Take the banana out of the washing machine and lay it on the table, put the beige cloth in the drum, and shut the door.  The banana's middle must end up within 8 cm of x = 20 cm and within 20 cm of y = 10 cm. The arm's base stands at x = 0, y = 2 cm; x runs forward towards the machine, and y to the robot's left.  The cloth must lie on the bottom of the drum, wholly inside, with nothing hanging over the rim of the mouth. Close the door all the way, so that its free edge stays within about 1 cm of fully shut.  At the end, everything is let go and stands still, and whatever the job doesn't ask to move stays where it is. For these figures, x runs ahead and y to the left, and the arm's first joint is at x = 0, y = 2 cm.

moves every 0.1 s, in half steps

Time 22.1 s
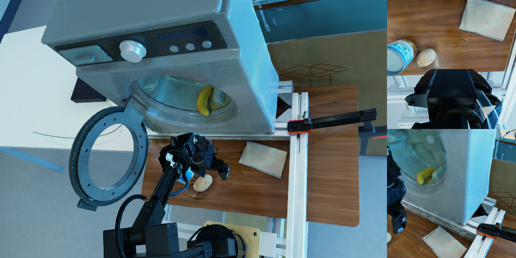C556 R432677304498599487402501521051

R494492521507498498488
R490484548517494496488
R483478564524492494493
R482476574528492494500
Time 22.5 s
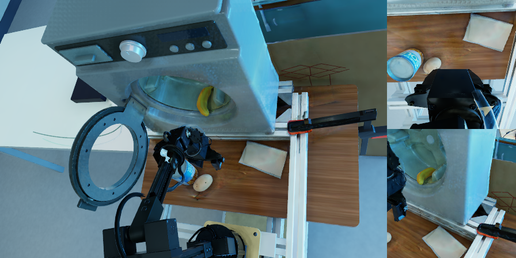C556 R430674311500600496402500519039

R482476568526492495500
R482476568524492492500
R481474572526490493500
R480476567524490494500
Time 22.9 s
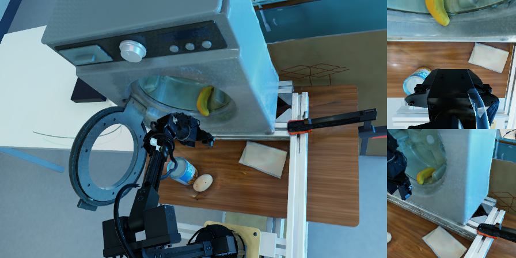C556 R427669324504599512401502515039

R488482570522494493500
R490486575519494495500
R490488569517494496500
R494494560511496498500
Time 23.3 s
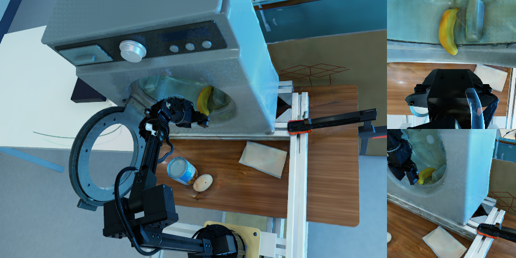C556 R425667336506597522401503513039

R498500549504496500500
R501502541
R503500536
R505498530
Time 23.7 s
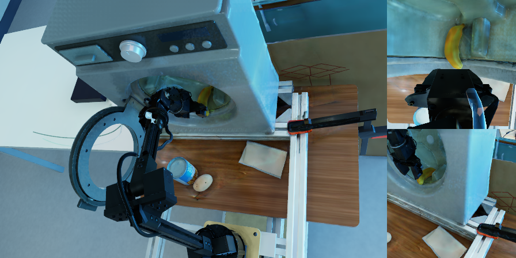C556 R424668344506597524401503511039

R508498518
R507498516
R506498517
R507500520
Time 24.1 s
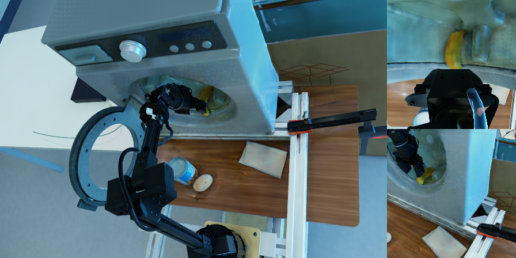C556 R424668347505597525401503511039

R507500520
R507498520
R508498514
R507498509
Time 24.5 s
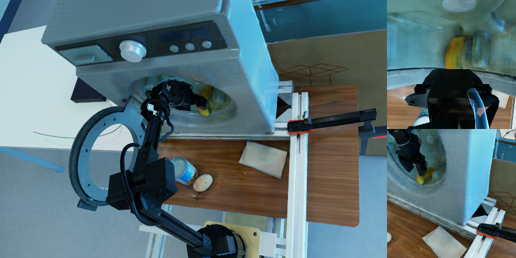C556 R424668349505597526401503511039

R507498505
R507498505
R507498505
R507496505
R506498502
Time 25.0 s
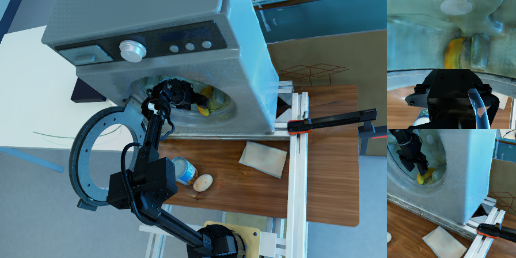C556 R425668350506596526401503511039

hold
hold
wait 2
R502512511503500499500
R505522521
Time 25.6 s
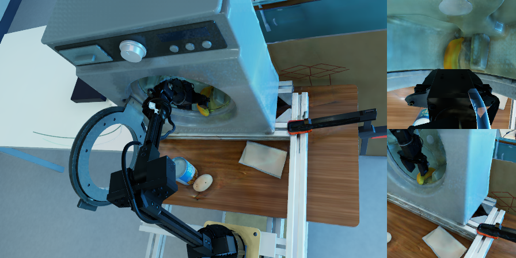C556 R425669350506597525401503511039

R502518516
R502512516
R502512516
R503516514
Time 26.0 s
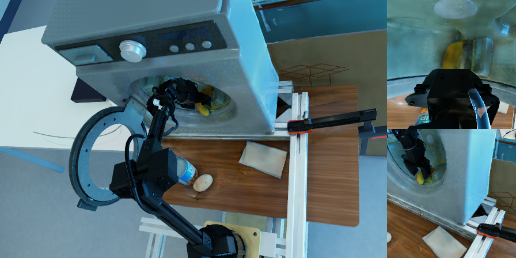C556 R425672352506597524401503511039

R502514511
R502510511
R502510511
R502510511
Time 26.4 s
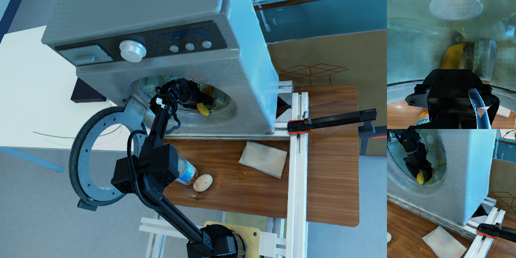C556 R426676354506597524401503512039

R502510511
R501504509504500500471
R502500507504500500471
R502500505503500499480
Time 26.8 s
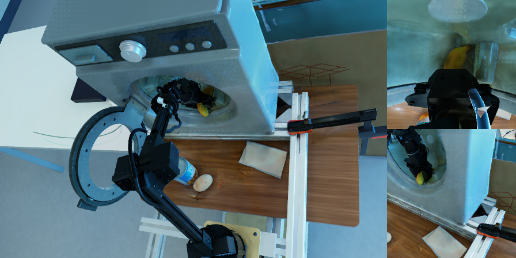C556 R426677354506597524401503511028

R502498505503500499482
R500500504503500499483
R500498504503500499483
hold
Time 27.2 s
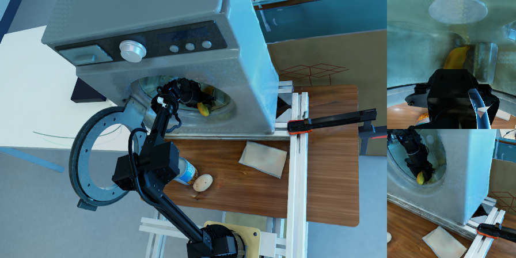C556 R426677355506597525401504511028

hold
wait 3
R498480493
R498460484500498500490
R497464458498488499490
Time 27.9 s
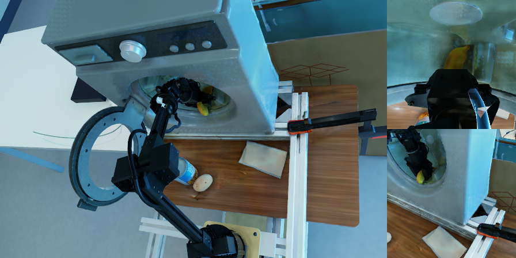C556 R426674354506596526401504510028

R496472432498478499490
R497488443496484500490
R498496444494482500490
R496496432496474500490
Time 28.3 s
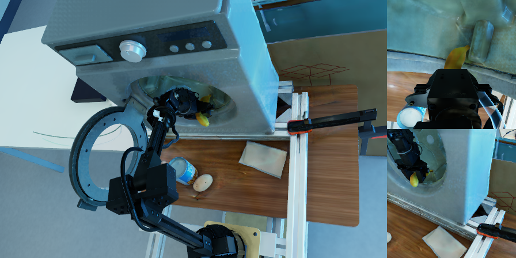C556 R427671342504597523400506495028

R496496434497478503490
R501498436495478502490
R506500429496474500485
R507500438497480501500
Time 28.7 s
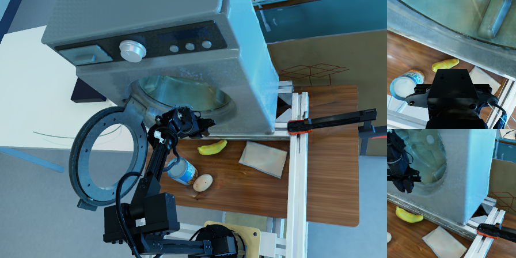C556 R427671329500598520403505476011

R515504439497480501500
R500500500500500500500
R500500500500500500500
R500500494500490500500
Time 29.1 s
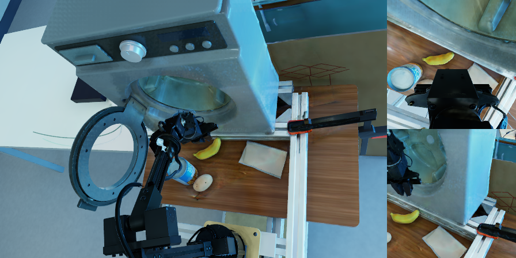C556 R429671326499598521404505471010

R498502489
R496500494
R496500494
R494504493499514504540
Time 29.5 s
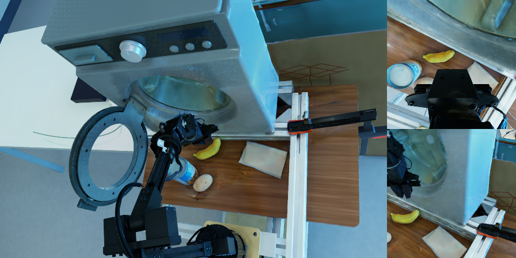C556 R429672325499598520404505472018

R490508494497528507540
R490512494496534509526
R490512494496534509506
R488512493496536509500
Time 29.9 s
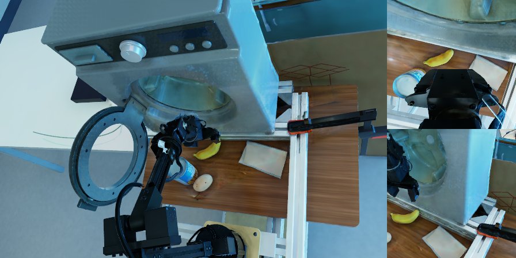C556 R429673325499598520400499498050

R485514494496536509500
R486516492496534509500
R486516492496534509500
R487516490495536509500
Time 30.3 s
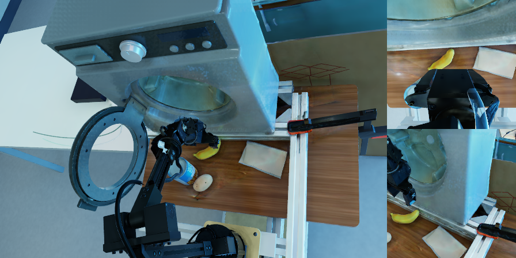C556 R427675325498598519403493525050

R486518492495536509500
R486516492496534509500
R487516490495534509500
R488516493495534509500
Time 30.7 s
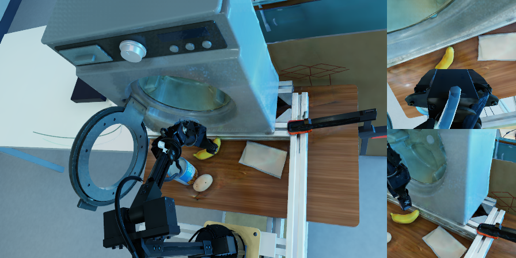C556 R426677324496598518414488550050

R486516492494536510500
R486516492496536511500
R487516490496534509500
R487516490495534509500
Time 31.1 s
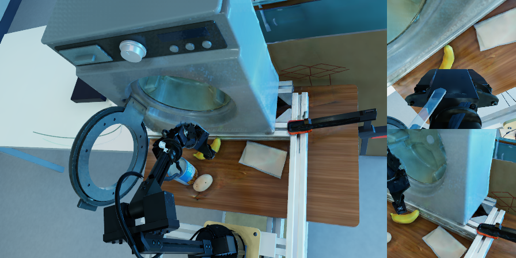C556 R424680324494598518432483571050

R486516492495536509500
R486516492495536509500
R487516490495534509500
R487526495495524507500
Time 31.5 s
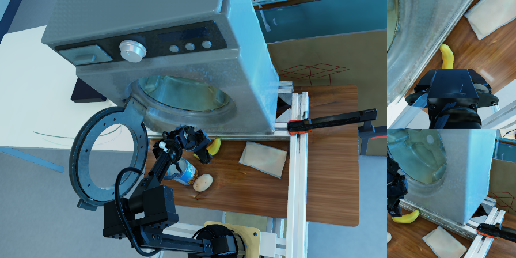C556 R423683324493598517454481587050

R487534499497512503500
R488534498497506503500
R489526496497504503500
R491522496
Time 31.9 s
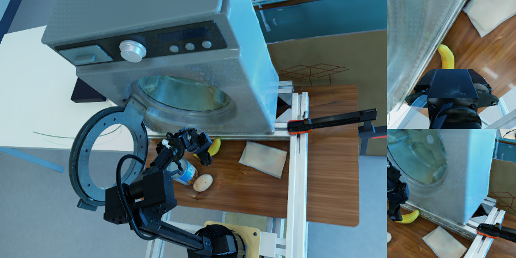C556 R422688324492598517458481589050

R491518496
R491516496
R490516498
R490518498
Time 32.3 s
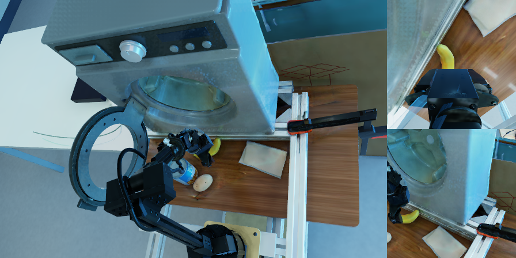C556 R421691325492598517458482589050

R492514499
R493508497
R493502497
R494502498
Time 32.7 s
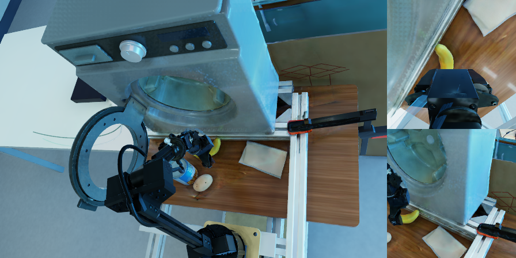C556 R421693325492598516458482589050

R494502498
R495502496
R494502498
hold
hold
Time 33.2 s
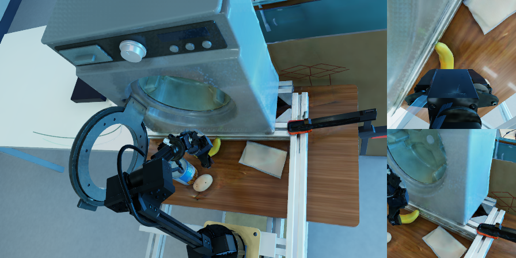C556 R420693324491598516458482589050

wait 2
R499512502
R500522504
R501518503
R502514501499500497500
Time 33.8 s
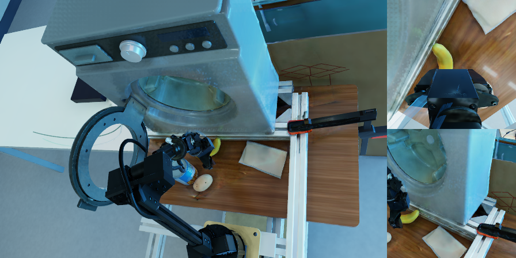C556 R420696325492598515460483590050

R500516504
R501518503
R501514503
R501512503
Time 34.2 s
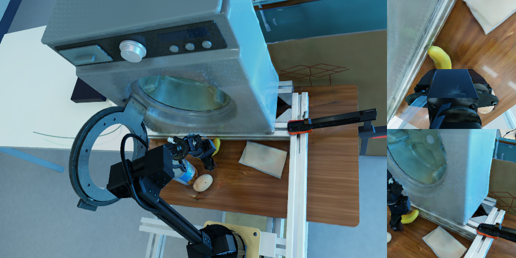C556 R420700325492599515460483590050

R501512503
R501514503
R501510503498500499500
R500504504500500500460
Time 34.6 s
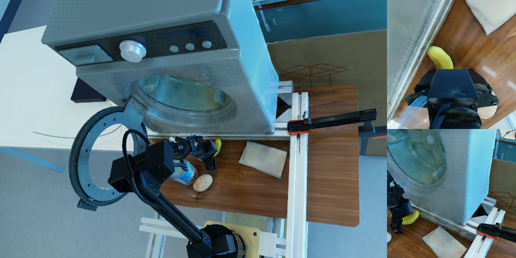C556 R420702325493599514460484591043

R500500504502498501460
R501500503501498498475
R502500501501498498485
R501498503500498500485
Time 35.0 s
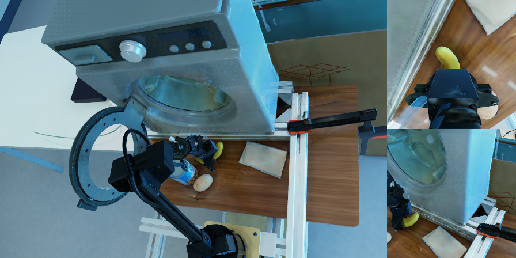C556 R420702325493599514461484591026

R499498502500498500485
hold
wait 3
R507478494
R513454490
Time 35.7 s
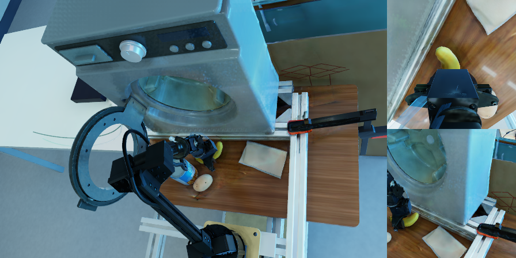C556 R420700325492599514460484590025

R518442486500498500490
R523438485502494501490
R525460480500484500490
R525478480499476497490
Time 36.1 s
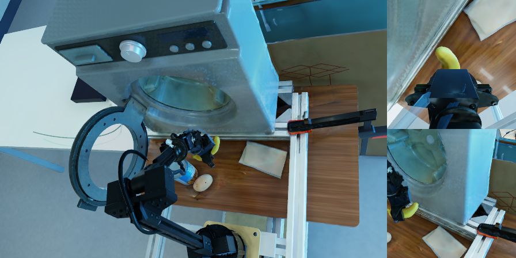C556 R423690323491598515450483585025

R524492477496472499490
R521496478498468499490
R522498476498468499490
R522498476496468499490
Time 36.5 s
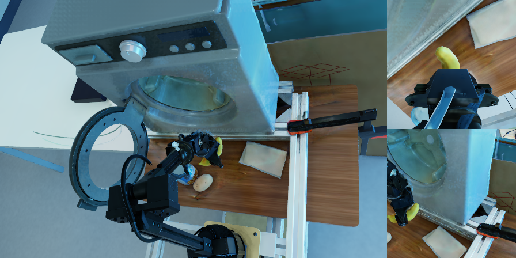C556 R427689319490599512429484568025

R524498477496468499490
R522498476498466499490
R520500476498468499490
R520500476496468499490
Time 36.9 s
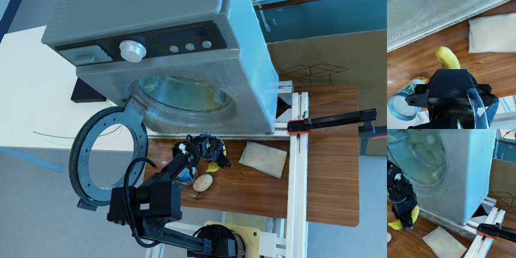C556 R431689316489599508412486546025

R518500475496468499490
R518498475498468499490
R517500472497466501490
R517502472497468501490
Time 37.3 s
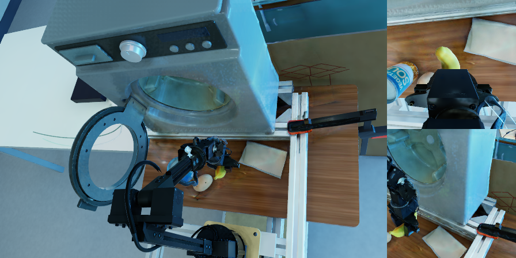C556 R434690312488599504403487520025

R515504473498468499490
R513504471496466499490
R513504471496466499490
R513504471498466499490
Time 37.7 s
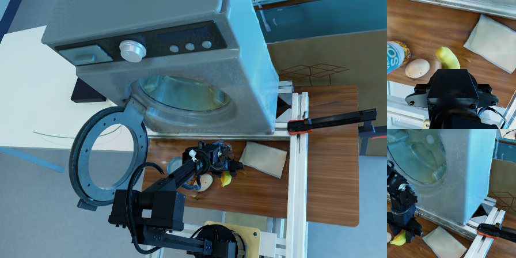C556 R436691307488599500401488494025

R514504469498466499490
R514504469497466497490
R512508470497466497490
R509510471498466499490
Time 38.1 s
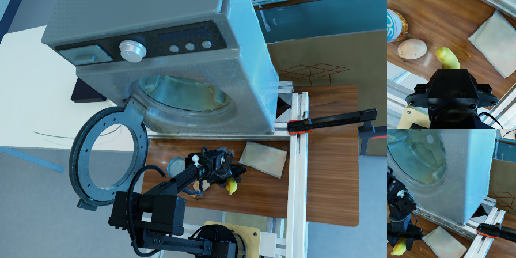C556 R438692302490599496406489468025

R511522478498480499490
R508530486498492499490
R505528491498494499490
R502522490
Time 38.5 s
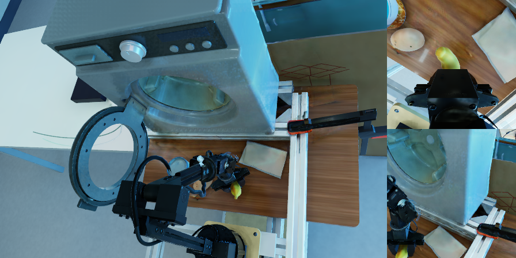C556 R439696300491600496409490459025

R503518493
R502516494
R500518494
R502516494
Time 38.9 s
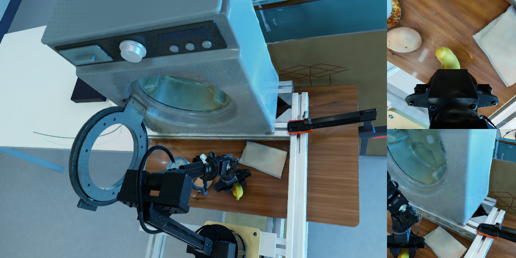C556 R439699300491600496409490459025

R502516494
R502514494
R502508494
R501502496
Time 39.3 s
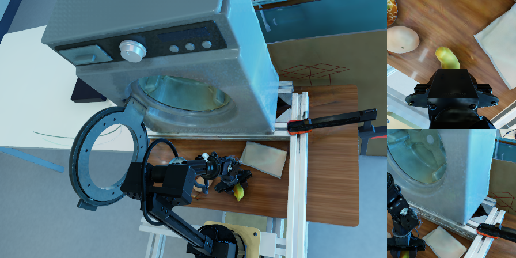C556 R439701300491600495410490459025

R502502494
R502502494
hold
hold
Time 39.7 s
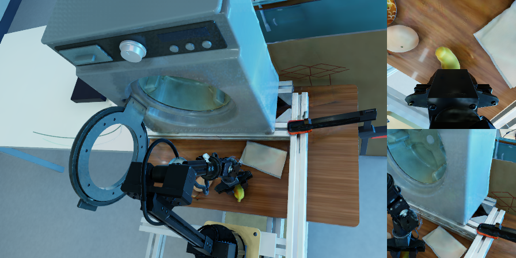C556 R440701300491599495409490459025

hold
R500500500500500500516
R500500500500500500516
R500500500500500500511
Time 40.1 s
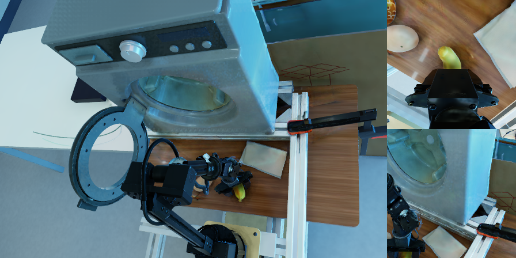C556 R440701299491599495409490460040

hold
hold
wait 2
R499474502
R500450504
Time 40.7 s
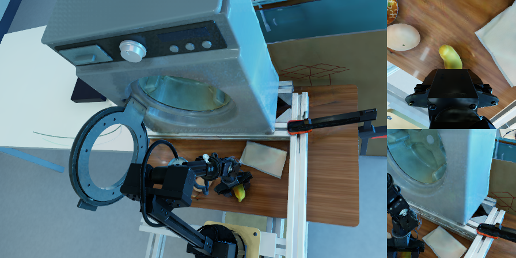C556 R439699299490599494409489460040

R505432510503498499500
R506426513503496497500
R515448521508486495500
R522474526509474493500
